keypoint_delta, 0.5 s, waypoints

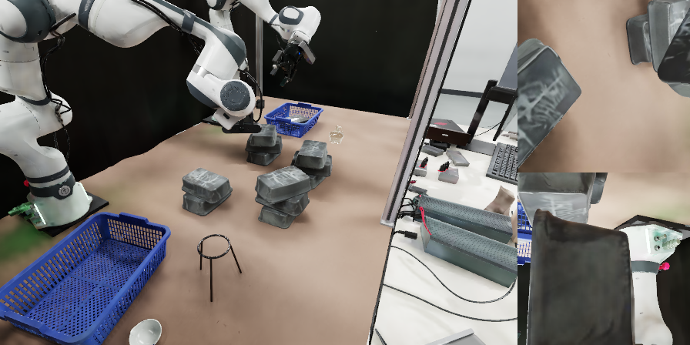R -49 296 966, 1 35 94, -100 0 1, 48. L 83 273 1265, -48 75 -46, -54 -67 -52, 85. Camera 630, 0 51 86, 100 0 0

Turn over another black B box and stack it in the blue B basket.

R500499498452506499533506496 L502492492498488491498500493
